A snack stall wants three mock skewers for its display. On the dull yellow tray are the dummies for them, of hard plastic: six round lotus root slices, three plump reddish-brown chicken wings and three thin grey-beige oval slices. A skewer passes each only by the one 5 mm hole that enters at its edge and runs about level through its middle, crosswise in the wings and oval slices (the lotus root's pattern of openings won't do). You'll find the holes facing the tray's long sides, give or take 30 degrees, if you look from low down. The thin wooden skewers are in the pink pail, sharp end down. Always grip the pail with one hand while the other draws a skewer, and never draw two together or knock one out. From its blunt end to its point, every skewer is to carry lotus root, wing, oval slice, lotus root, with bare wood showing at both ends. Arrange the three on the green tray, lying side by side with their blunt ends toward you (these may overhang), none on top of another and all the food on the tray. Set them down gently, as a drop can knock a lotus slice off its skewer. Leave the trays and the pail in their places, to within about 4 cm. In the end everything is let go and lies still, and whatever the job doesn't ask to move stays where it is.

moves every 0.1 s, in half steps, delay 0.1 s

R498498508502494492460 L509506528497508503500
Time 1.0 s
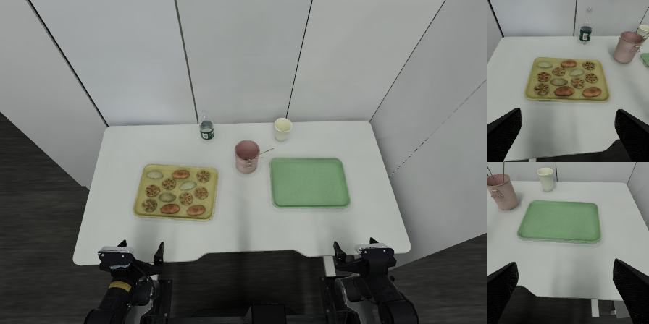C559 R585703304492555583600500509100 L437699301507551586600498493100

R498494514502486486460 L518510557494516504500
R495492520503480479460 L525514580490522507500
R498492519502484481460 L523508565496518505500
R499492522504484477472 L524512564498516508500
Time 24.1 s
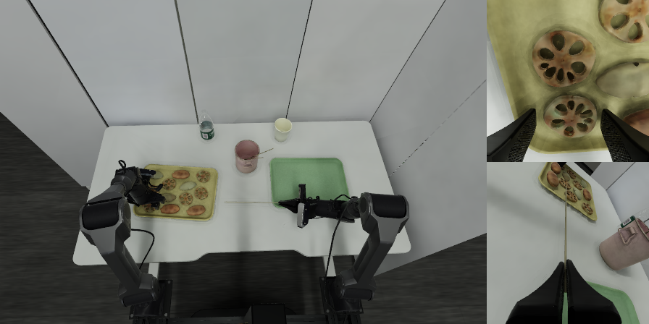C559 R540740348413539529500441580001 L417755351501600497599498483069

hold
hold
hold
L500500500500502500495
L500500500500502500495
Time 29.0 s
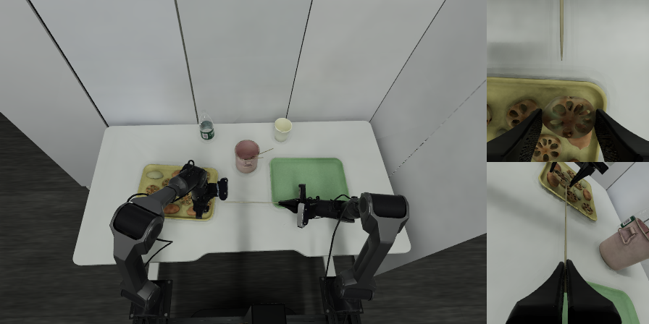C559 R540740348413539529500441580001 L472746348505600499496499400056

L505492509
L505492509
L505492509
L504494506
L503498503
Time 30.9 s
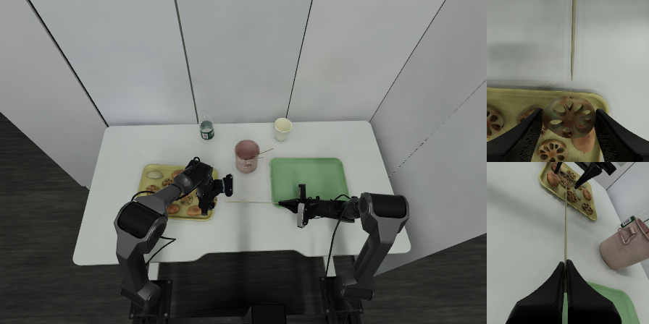C559 R540740348413539529500441580001 L477743350505600499497499400056

hold
hold
L504500500
L509500500498500499500
L512500499
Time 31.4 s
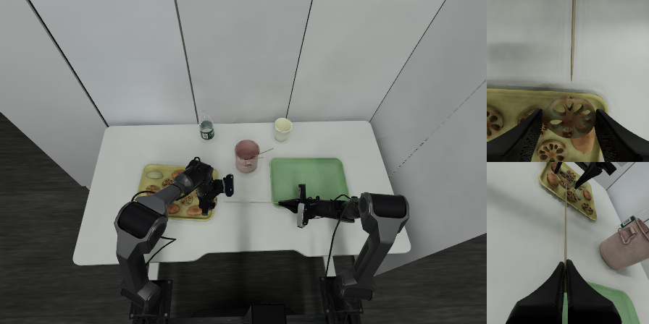C559 R540740348413539529500441580001 L477743350505600499497499400056

L512500499496500500500
L510500498
L510500498
L510500498
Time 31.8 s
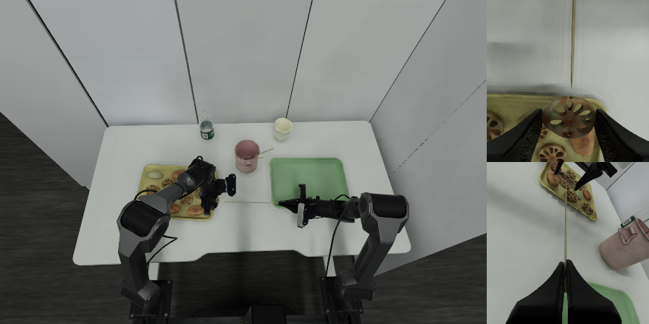C559 R540740348413539529500441580001 L479743350505600497497497400056

L509498500497500501500
L509498500
L509500500496500500500
L510500498
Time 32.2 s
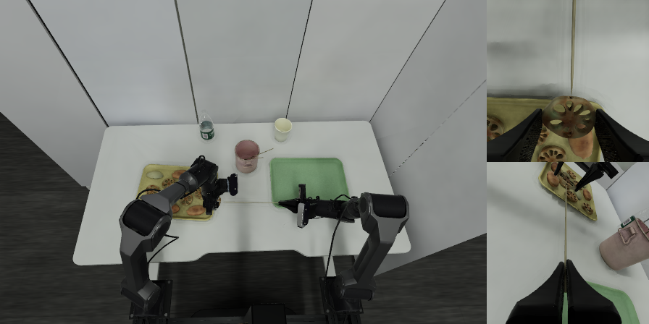C559 R540740348413539529500441580001 L481743350505600496497496400056

L510500498
L512500499496500498500
L513498500
L518498499
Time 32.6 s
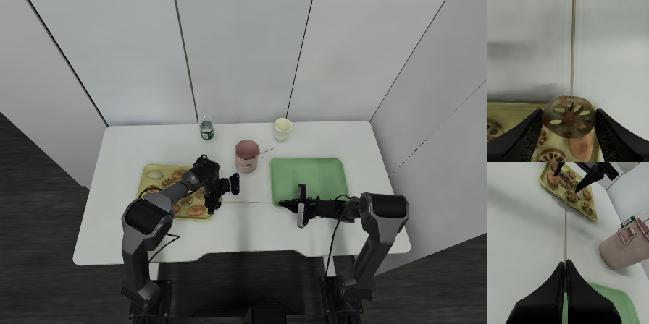C559 R540740348413539529500441580001 L482743350505600494497494400056

L521498498
L528498497511500501500
L534498498520498500500
L538496500529498500500
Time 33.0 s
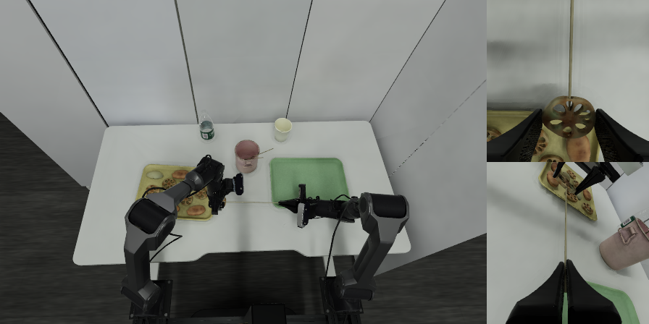C559 R540740348413539529500441580001 L487743349504600496497496400056

L539494502531498499500
L541490501533498500500
L541488501534496502500
L542486499534496502500
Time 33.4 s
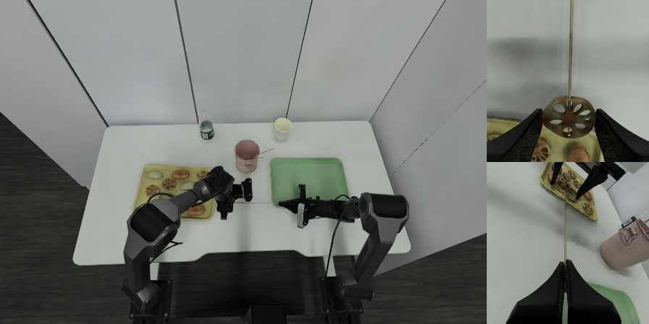C559 R540740347413540529499441581001 L494743349503599513498513401056

L538486500532496502500
L532486502526496501500
L528488502522498501500
L523488502520498500500
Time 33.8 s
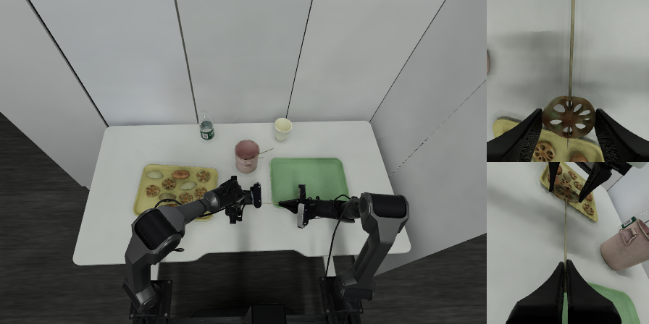C559 R540740347413539528499441581001 L499741348500596526500526404056

L521490503518500499500
L521492503516500499500
L519494502515500500500
L521494503515500500500
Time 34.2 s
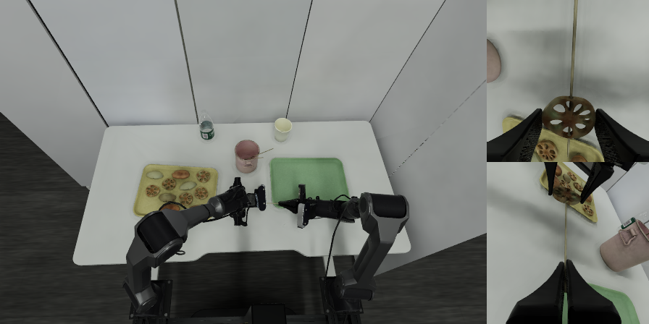C559 R539740347412539528500441581001 L502740348498594534501534406056

L516496503512502499500
L512496503508502497500
L507496503505504498500
L506498505
